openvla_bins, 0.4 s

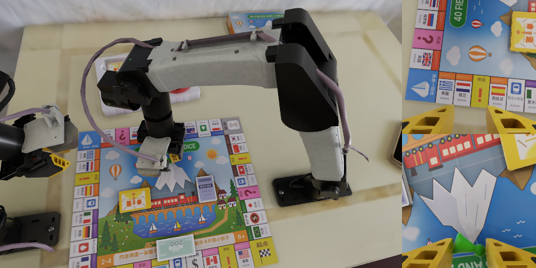R -82 56 539, 3 74 68, -100 -4 8, 26. L -275 44 450, 39 30 87, 25 87 -42, 25. Camera 558, 10 -45 -89

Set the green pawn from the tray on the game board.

128 131 134 128 128 127 57 128 128 128 128 128 128 65
